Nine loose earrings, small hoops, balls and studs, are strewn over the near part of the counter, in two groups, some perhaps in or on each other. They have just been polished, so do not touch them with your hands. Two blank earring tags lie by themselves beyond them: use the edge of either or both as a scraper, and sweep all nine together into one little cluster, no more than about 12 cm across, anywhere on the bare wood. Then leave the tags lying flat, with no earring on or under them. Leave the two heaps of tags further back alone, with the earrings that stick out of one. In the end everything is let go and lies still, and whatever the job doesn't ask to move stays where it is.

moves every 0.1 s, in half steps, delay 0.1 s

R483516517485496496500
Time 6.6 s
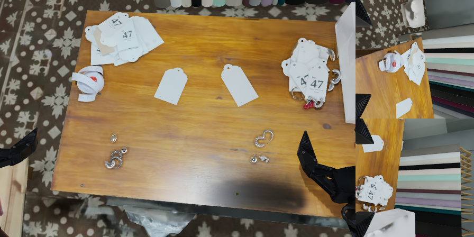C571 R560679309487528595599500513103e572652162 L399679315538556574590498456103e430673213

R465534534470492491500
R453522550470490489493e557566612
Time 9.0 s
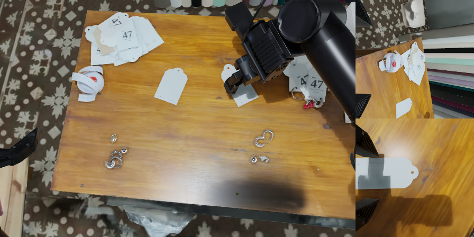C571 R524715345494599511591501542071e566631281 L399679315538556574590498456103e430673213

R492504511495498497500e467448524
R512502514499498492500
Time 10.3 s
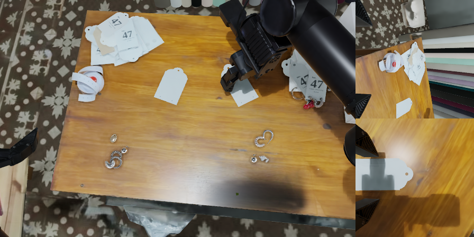C571 R522716348496600508590500543071e560624285 L399679315538556574590498456103e430673213

R494510503
R495512505502500500500
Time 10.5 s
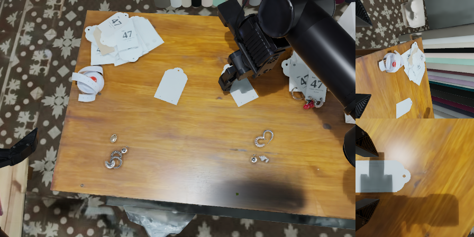C571 R521717348495599509590500543071e560624285 L399679315538556574590498456103e430673213

R492508503e505492503
R494510501502498502500e507490503
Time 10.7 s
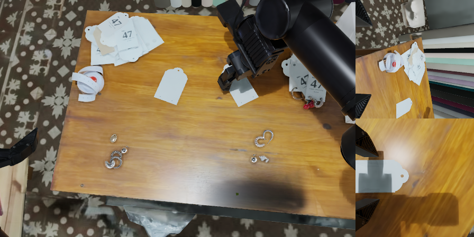C571 R520718349494599509590501543071e559624285 L399679315538556574590498456103e430673213

R509512507
R507510503
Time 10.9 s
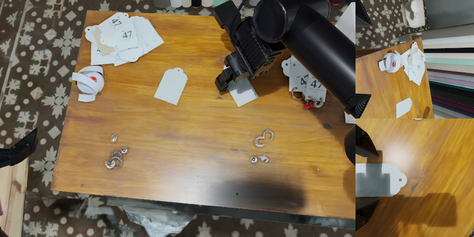C571 R519719349494599510590501544071e560623285 L399679315538556574590498456103e430673213

R500508502
R500508500
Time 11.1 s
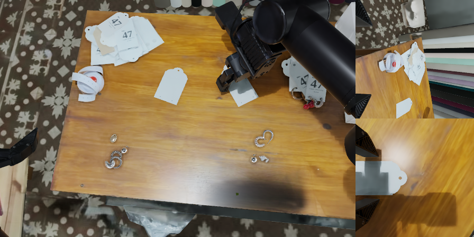C571 R520720349494599511590500544071e560623285 L399679315538556574590498456103e430673213

R500510500
R500512498
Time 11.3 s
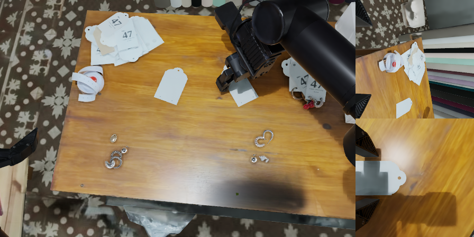C571 R520720350494599511590500544071e559623285 L399679315538556574590498456103e430673213

R499514496
R501514496
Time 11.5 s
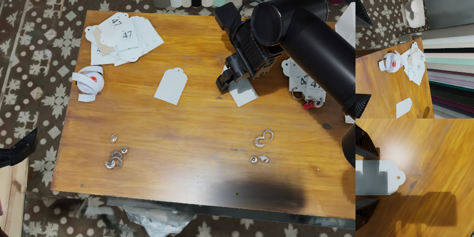C571 R519721350494599511590500544071e559623285 L399679315538556574590498456103e430673213

R501514496
R500500500
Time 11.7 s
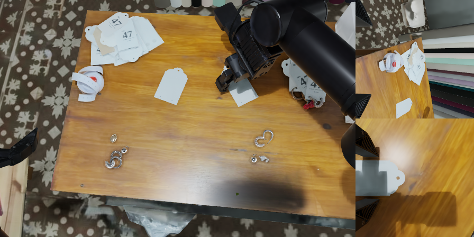C571 R519721350494599511590500544071e558623285 L399679315538556574590498456103e430673213

R500500500
hold
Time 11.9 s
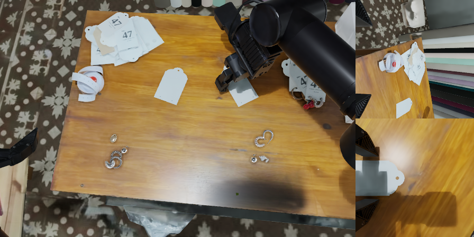C571 R519721350494599511590500544071e558623285 L399679315538556574590498456103e430673213

hold
R502502498500500500495
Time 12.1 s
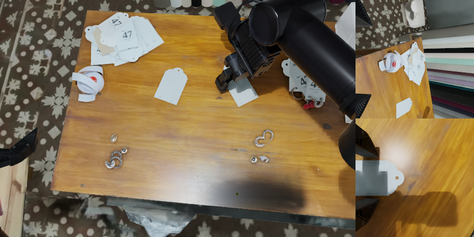C571 R519721350494599511590500544071e557623285 L399679315538556574590498456103e430673213

R502502498500500500495
hold
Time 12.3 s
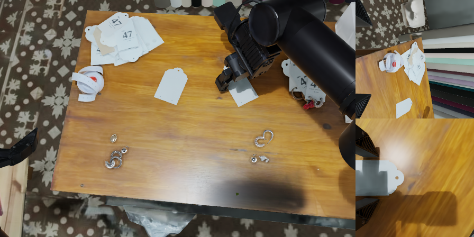C571 R519721350495599511590500544069e557623285 L399679315538556574590498456103e430673213

R502504498
R501504496
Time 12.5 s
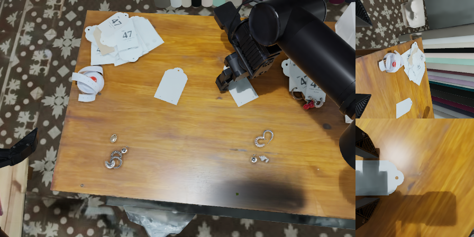C571 R519721350495599511590500544068e558623285 L399679315538556574590498456103e430673213

R501504496
R501502496500500500494
R501502496500500500494
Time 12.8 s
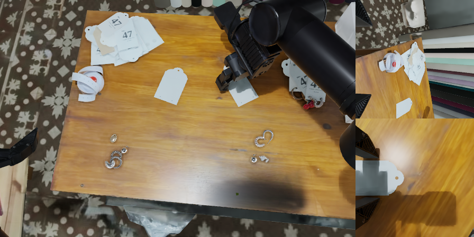C571 R519721350495599511590500544067e558623285 L399679315538556574590498456103e430673213

R502502498498500500491
R504504497498500500493
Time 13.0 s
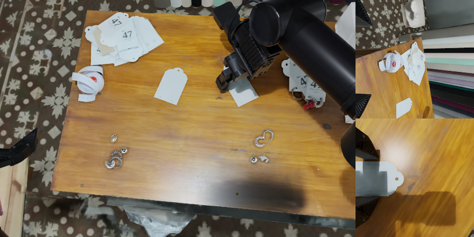C571 R519720350494599511590500544063e558623285 L399679315538556574590498456103e430673213

R504504497500500500483
R501504496500500500485
